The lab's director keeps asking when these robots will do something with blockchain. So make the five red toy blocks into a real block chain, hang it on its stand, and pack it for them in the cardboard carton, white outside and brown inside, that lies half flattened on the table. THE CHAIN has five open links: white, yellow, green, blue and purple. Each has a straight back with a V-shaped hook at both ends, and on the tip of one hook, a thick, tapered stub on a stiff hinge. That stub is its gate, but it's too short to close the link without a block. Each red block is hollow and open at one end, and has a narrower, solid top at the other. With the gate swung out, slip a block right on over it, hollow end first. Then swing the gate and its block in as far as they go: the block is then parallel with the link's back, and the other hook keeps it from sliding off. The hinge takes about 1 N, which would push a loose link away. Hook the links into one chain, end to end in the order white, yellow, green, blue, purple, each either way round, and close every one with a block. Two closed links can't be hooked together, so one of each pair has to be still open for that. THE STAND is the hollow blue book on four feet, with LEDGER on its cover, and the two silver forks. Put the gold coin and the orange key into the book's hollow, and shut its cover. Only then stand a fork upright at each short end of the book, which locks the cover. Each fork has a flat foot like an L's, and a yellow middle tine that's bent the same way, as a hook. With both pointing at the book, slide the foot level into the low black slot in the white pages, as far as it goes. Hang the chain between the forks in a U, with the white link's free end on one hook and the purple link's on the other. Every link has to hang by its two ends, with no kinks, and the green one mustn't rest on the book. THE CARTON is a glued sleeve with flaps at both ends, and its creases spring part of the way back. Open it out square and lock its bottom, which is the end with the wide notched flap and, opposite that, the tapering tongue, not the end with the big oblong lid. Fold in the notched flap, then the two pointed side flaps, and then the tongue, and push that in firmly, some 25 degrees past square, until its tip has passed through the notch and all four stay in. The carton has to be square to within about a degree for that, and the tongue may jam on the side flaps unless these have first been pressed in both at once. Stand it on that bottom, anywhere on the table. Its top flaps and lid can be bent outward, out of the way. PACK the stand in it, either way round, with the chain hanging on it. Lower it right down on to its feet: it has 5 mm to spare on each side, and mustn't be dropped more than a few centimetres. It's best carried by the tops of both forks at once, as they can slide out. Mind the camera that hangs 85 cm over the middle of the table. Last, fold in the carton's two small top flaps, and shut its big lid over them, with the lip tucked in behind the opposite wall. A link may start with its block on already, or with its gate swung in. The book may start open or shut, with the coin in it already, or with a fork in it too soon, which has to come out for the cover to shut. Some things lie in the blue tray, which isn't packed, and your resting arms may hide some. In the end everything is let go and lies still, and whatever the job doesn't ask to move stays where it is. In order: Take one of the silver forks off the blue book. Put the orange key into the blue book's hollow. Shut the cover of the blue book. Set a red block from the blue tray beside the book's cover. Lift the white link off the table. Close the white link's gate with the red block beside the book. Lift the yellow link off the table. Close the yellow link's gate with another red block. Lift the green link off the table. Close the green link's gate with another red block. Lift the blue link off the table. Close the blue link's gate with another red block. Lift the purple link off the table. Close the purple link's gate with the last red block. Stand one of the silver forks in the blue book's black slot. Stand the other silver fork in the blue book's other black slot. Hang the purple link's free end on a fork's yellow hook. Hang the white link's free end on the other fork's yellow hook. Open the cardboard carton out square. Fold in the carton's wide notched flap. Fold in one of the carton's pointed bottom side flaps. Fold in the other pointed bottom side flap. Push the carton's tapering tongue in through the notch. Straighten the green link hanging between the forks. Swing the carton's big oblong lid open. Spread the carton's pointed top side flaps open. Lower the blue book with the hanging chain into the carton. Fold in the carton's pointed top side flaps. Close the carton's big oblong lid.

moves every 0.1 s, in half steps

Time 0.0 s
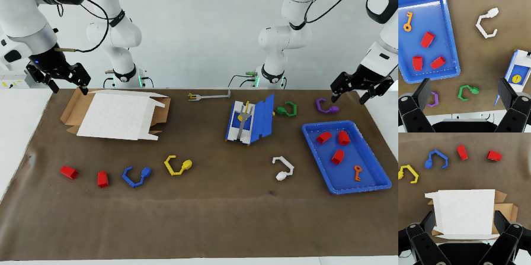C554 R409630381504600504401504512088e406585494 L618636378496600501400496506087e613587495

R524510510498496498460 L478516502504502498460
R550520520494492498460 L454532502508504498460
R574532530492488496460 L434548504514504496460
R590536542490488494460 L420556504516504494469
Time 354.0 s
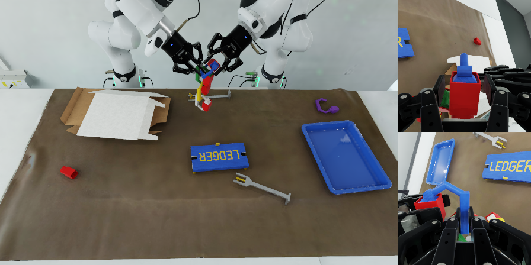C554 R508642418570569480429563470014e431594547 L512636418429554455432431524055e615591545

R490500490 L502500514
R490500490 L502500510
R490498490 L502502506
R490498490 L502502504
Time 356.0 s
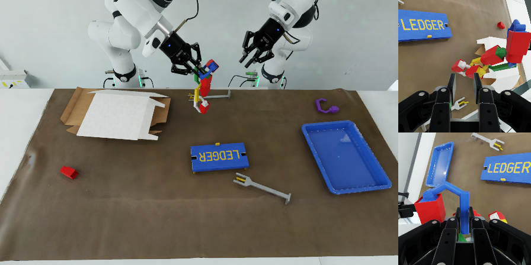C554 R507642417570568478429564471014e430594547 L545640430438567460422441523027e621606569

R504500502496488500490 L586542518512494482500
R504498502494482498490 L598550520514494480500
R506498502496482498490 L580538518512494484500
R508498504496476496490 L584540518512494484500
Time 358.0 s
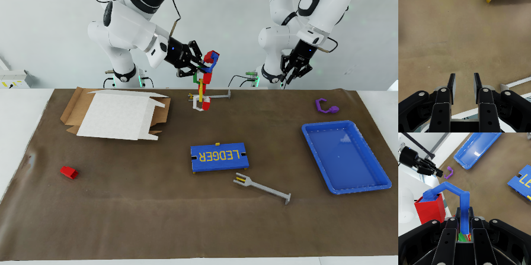C554 R511639420581559506463558427014e423586530 L595669438468592475405471513027e608611575

R508502492494464494490 L590540524512498482500e462496494
R510502494492460492490 L602548526514498478500e458492488
R508504492496468496490 L584538522512498482500
R508506492496466494490 L586540522514496484500
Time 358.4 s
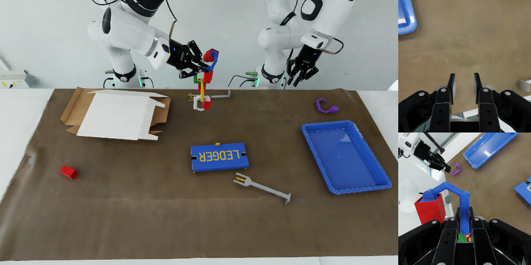C554 R512638420582556513475555421014e422585525 L605674440476594477403478512027e604611574

R508506492494464492490 L590542522514498482500
R508504494492460490490 L602548524516498480500
R506506492496468492490 L584538518514498484500
R506506490496468492490 L586542516516498484500
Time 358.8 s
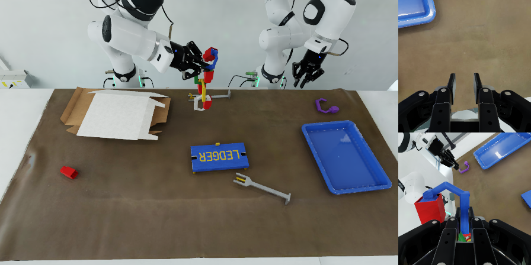C554 R513637421582553521488552416014e420584519 L614680443483597481402485512027e601610573

R506506490494466490490 L594544514516498482500
R506504492492462488490 L606552514518496480500
R504506490494468490490 L588542510514496486500
R504506490496468490490 L590544510514496484500
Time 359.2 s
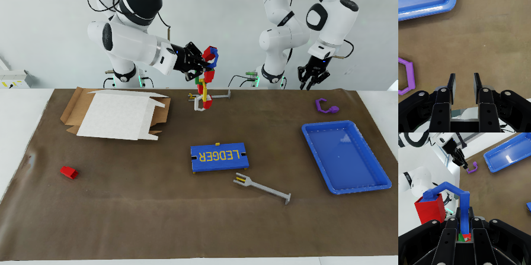C554 R514636421582549528501548412014e419584514 L624685444490598485401492511027e598607570

R504506490494466488490 L596546512516498482500
R504506492492462486490 L606550516516498480500
R504508490494470490490 L586540514514498486500
R504508490494468488490 L588542514514498486500
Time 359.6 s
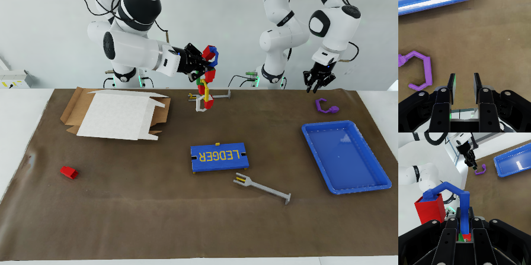C554 R515636422582545536515543411014e417584508 L635691446498599489401499511027e596604565

R504508490494466486490 L594544516516498484500
R502508492492464484490 L598546516516498482500
R500510490496472488490 L578538514514496486500
R500510488496470486490 L572536514512496488500
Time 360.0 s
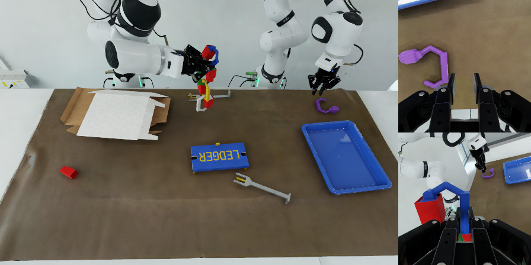C554 R516635422581541543528537411014e416584502 L644696447505600493401505511027e595600559

R500510490494470486490 L568532514512498488500
R500510490494470484490 L568530514512498488500
R500510490494472486490 L564528514512498490500
R498512488498478490490 L552522512510498492500
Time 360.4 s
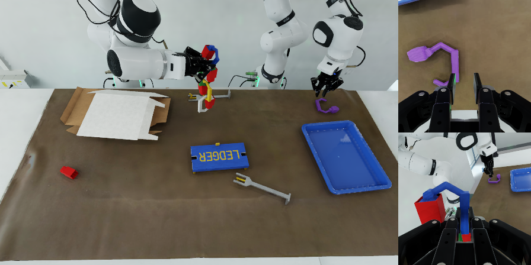C554 R517634422580537548538531413014e415585497 L649699448509599495401509511027e595597555

R500510490494470484490 L542516512508498494500
R502508492490462478490 L534510510508498496500
R504508492488456470490 L530506510506498496500
R506508488488454464490 L530506510506498496500
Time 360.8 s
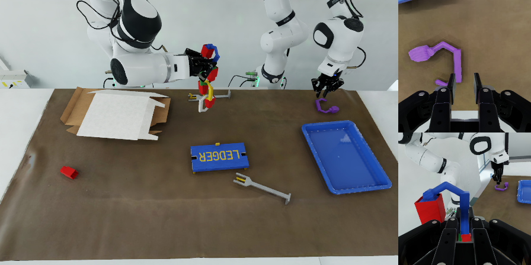C554 R518633424576532556553521417014e414587491 L650700448509599496401510511027e595596553

R506510486490456460490 L530506510506498496500
R506510484490456458490 L530506510506498496500
R506510486490458460490 L530506510506498496500
R506508486490458460490 L530506510506498496500
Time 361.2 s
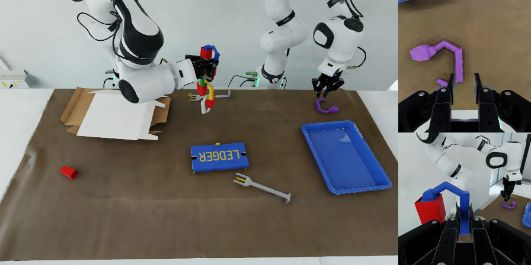C554 R519632424571521567569503427014e413591479 L651700448510599496401511511027e595596553

R506508486492462464490 L524506508506498498500
R504508486492466468490 L516504504
R500512484496476478490 L510500498
R496514484498482486490 L506496496
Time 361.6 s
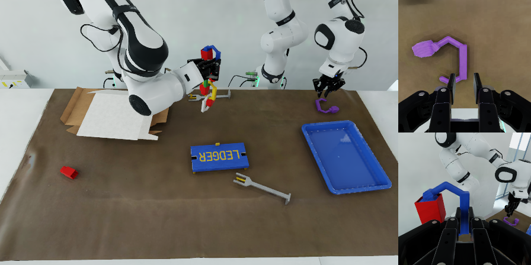C554 R521631424565514575576490436014e413595471 L653701449511599498401511510027e595595552

R492516486500488494490 L506494496
R490516490498488496490 L506494496
R490518492498490498490 L506494496
R490518492500490498490 L506494496
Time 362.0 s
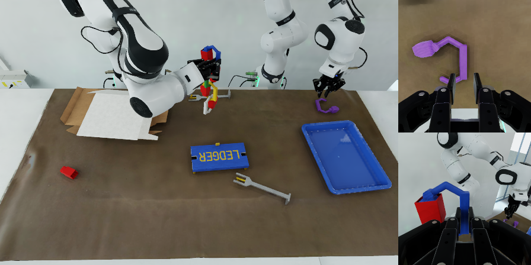C554 R521631423565513575576488437014e413596470 L653701449511599498401511510027e595595551

R490520492500490498490 L506494496
R490520490500490498490 L506494496
R490520490500490500490 L504496498
R490520490500490500490
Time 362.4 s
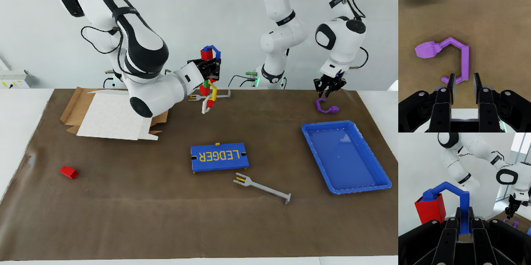C554 R521631424564514575577488437014e413596470 L654701449511599498401511510027e595595551

R492520490500490500490
R492520490502492498490
R492520490502492498490
R492520490502492498490
R492520490502492498490
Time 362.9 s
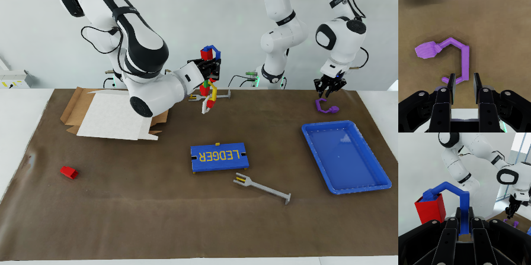C554 R521631424564514575577488437014e413597469 L654701449511599498401511510027e596595550

R492520490502492498490
R492518490502492498490
R494514490502494498490
R494508492
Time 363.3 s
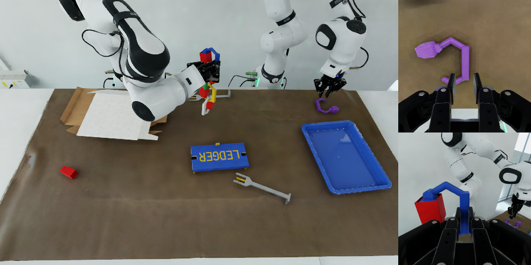C554 R520633423562514577578488439014e413598467 L654701449511599499401511510027e596595550

R496506494
R496504498
R496504500
R496504500
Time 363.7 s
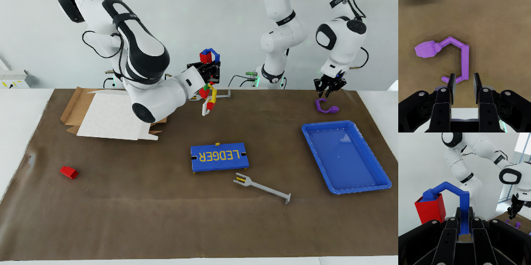C554 R520633422562513577579487439014e413599466 L654701449511599499401511510027e596595550

R496504500
R496504500
R496504500
R496506498
R496504498
R496504498
R496502498
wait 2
L500514500
L502528500
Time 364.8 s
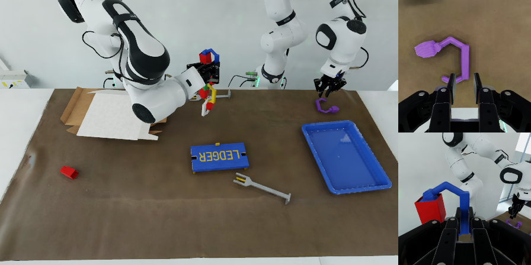C554 R520633422561513578579488440014e413599466 L654701449511599499401511510027e596594550

L504550500
L506566498
L506562496
L506560498
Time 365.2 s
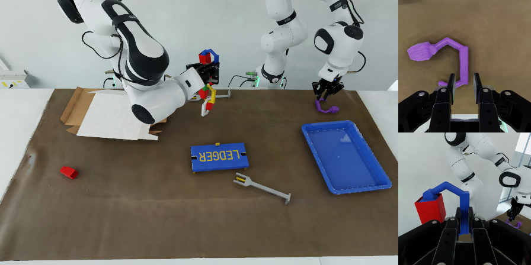C554 R520633422561513578579488440014e413599465 L654707449510599500401510511027e598593547

L506552498
L508548498
L506538498
L506534498
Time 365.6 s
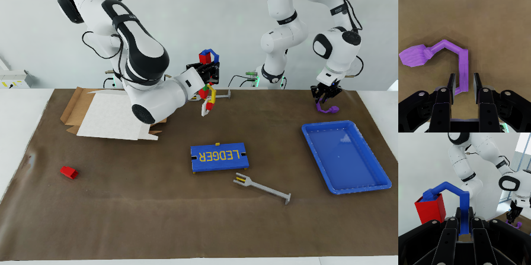C554 R520633422561513578579488440014e413599465 L655712449510599500401510512027e599590542

L506530498
L506532498
L504530498
L504530500
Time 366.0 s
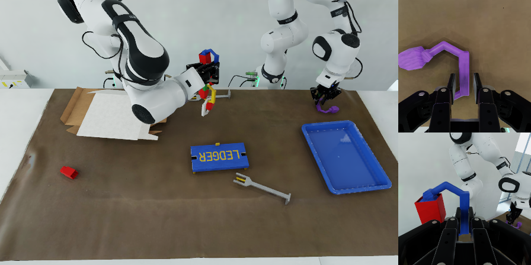C554 R520633422561513578579488440014e413599465 L655714449510599500401510512027e601589540

L504532500
L504528500
L502524500
L502518500
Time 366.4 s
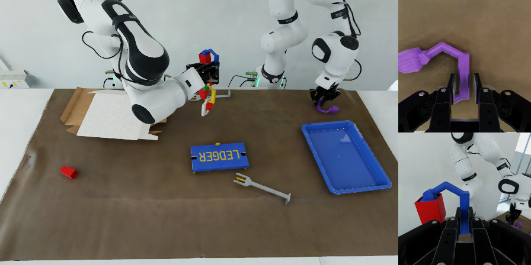C554 R520633422561513578579488440014e413599465 L655716449510599500401510512027e601589538

L502514498
L502512498
L502512498
L502512498
L502512498
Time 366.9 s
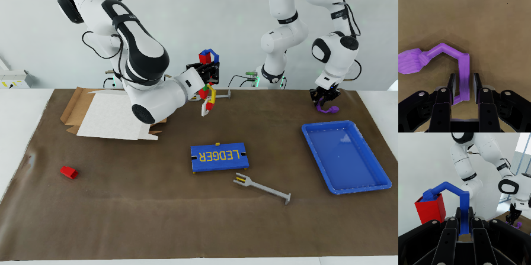C554 R520633422561513578579488440014e413599465 L655717449510599500401510512027e602588538

L502512500
L500510502
L500506502
hold
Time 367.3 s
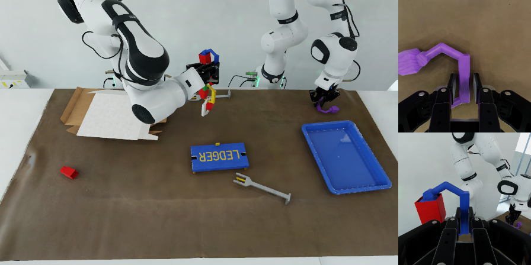C554 R520633422561513578579488440014e413599465 L656718449510599499401510511027e602588537

hold
hold
L500500498500498500472
L500500500500498500472
L498500500500498500474
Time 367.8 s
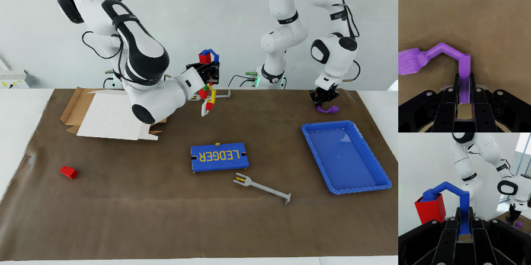C554 R520633422561513578579488440014e413599465 L656718449511599499401511511013e602588537

L498500498500500500486
L500500498500500500486
L500500498500500500486
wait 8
L498484500
L498468500
L496438500
L492406500502502502490
L476382502502510506490
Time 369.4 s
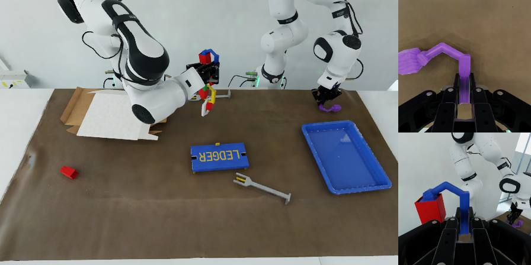C554 R520633422561513578579488440014e413599465 L657713449511599501401510510013e601589539

L458368500504518510490
L430372502506530516490
L410384502508538522490
L398396502510544528490
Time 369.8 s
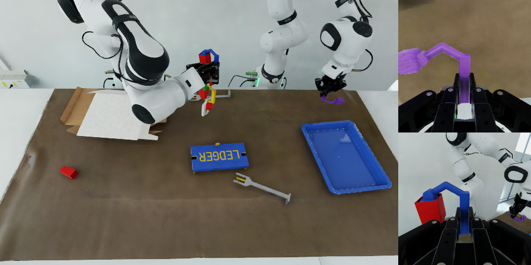C554 R520633422561513578579488440014e413599465 L651698448506600507402505521013e600592547

L392406502512546532490
L392410502512548534490
L392412502512548536490
L392412504510550540490
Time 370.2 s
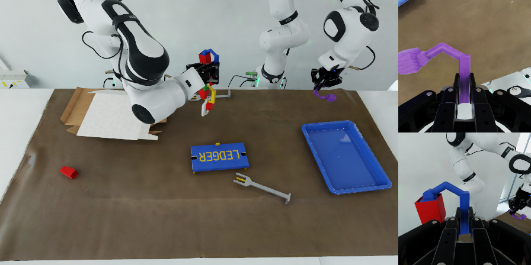C554 R520633422561513578579488440014e413599465 L638687448496599514409491540013e604593550

L392412504510550542490
L392412502510550542490
L394412500510550542490
L394414498510550544490
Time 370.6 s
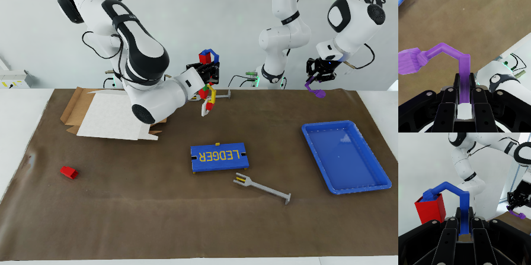C554 R520633422561513578579488440014e413599465 L625676449484597521422475557013e609592550

L394414498510548546490
L394414498508548548490
L396412498508548548490
L396410500506548548490
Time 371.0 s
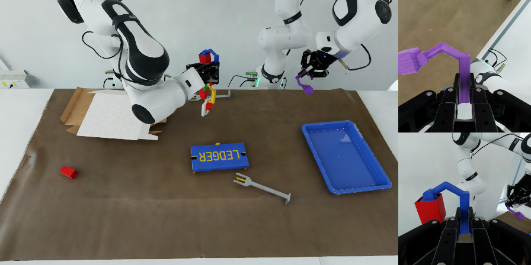C554 R520633422561513578579488440014e413599465 L612666448472592529441460570013e613590545

L396408502506548548490
L396408502504548550490
L396406504502548552490
L398406504500546554490
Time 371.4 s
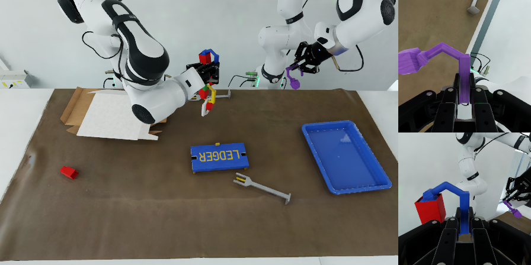C554 R520633422561513578579488440014e413599465 L599656447461584537464449578013e617588540

L398404504498544554490
L400404506498544554490
L400402508496544554490
L400400508494542556490
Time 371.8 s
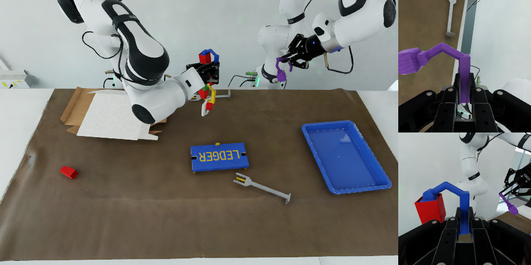C554 R520633422561513578579488440014e413599465 L586646447451575544489445583013e619587534

L402400508494542558490
L404400508492540558490
L406400510490540558490
L406398510490538558490
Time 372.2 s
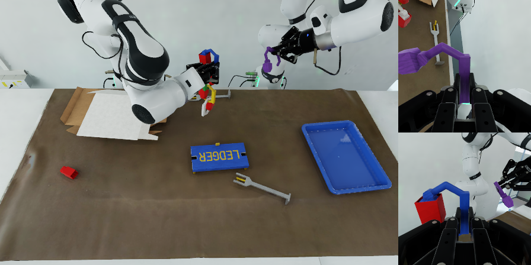C554 R520633422561513578579488440014e413599465 L573636446441564549513448584013e620586529

L406396512488538560490
L408396512488536560490
L408396512486534562490
L410396514484532562490
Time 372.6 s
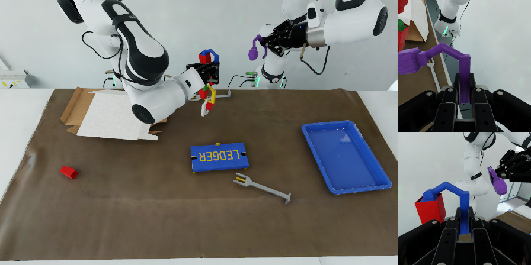C554 R520633422561513578579488440014e413599465 L560625445433551554535458584013e621585524

L412396514484532562490
L412400516482530562490
L412406516482528564490
L410432514480526564490
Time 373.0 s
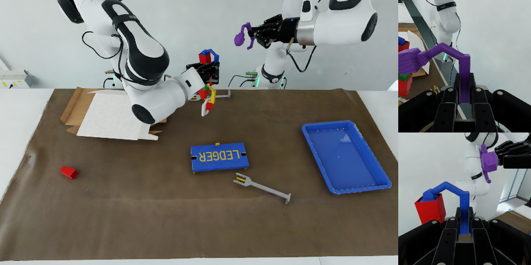C554 R520633422561513578579488440014e413599465 L547616445428538558552474582013e620585520

L412454510480522562490
L432468508484518550490
L436482510486514546490
L442484512486510542490
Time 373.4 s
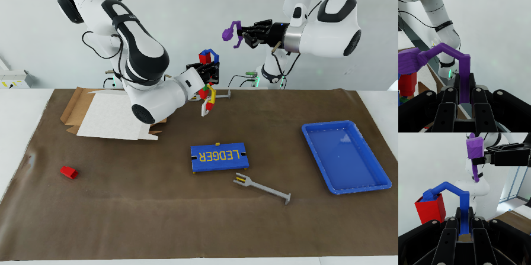C554 R520633422561513578579488440014e413599465 L537615444426527561561489579013e618585515

L446484514486508542490
L450482518486508538490
L462478520488506532490
L466476518490506528490
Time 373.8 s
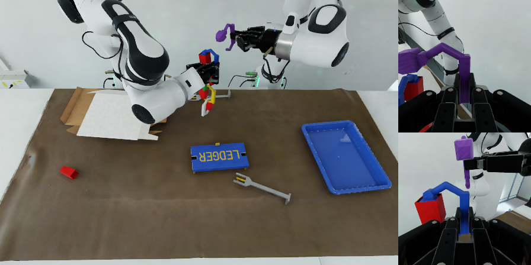C554 R520633422561513578579488440014e413599465 L532618444424522562563497578013e617585513

L468474518490506528490
L468472518490506528490
L468474516490506528490
L466474516490506528490
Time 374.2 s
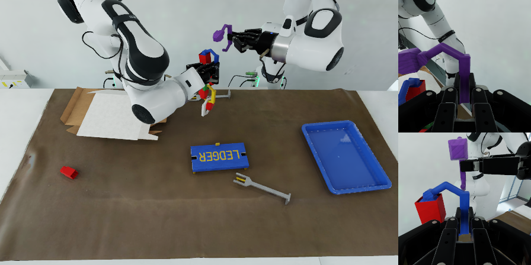C554 R520633422561513578579488440014e413599465 L530619444424519562564502577013e616585512

L466476516490504528490
L470474516492504526490
L476470518492504522490
L482466518494504520490
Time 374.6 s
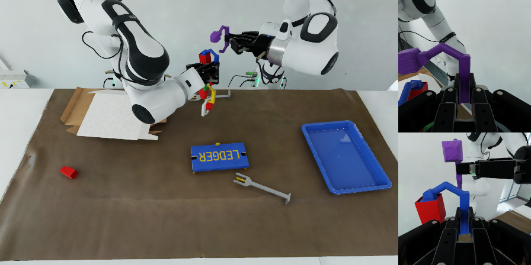C554 R520633422561513578579488440014e413599465 L528620444424517563564505577013e616585510

L484464518492502520490
L486464518492502520490
L486464518492502518490
L486464518494502518490
L486464518494504518490
L486464518494504518490
L486464518494504518490
L486464518494504518490
L486464518494504518490
L490470518494504516490
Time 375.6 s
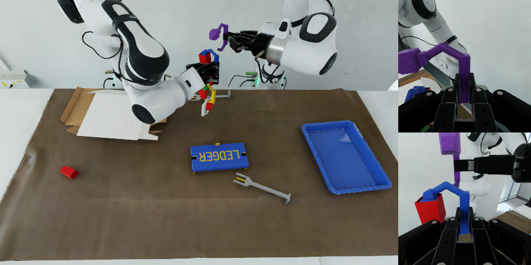C554 R520633422561513578579488440014e413599465 L526618444423515563564509576013e616585510

L496478516496502510490
L502484514498502506490
L506486512
L506486512
L506488512
L506488512
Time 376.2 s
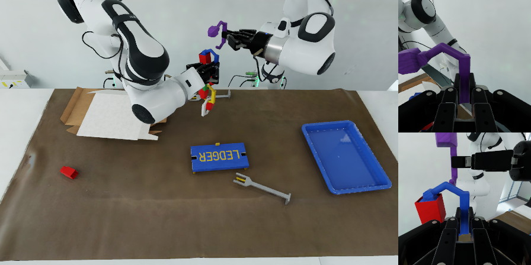C554 R520633422561513578579488440014e413599466 L525617444423513563564511576013e616585510

L506488510
L506490510
L506490510
L506490510
L506490510
L506490510
L506492508
L504494506
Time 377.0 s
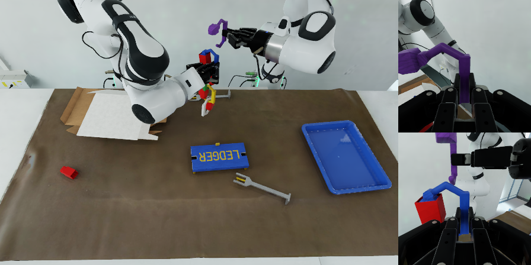C554 R520633422561513578579488440014e413599466 L525616445424513563565512575013e616585511

L504498504
L504500504
L502502502
hold
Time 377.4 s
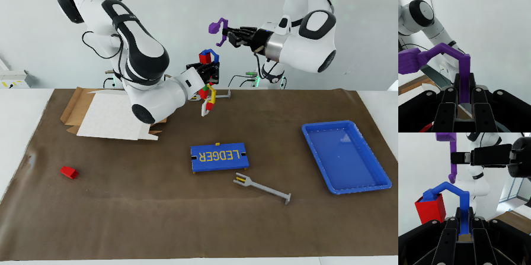C554 R520633422561513578579488440014e413599466 L526616446424513563565513575013e616585511

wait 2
L496504496502498498490
L488508492502496496490
L482512486504496496490
L476516480504494494490
L472520474504494494490
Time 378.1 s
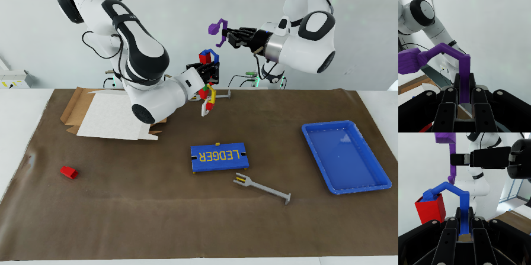C554 R520633422561513578579488440014e413599466 L525616446423513563564512576013e616585511

L468522468504496494490
L468522464504496494490
L466522460504498494490
L466518456
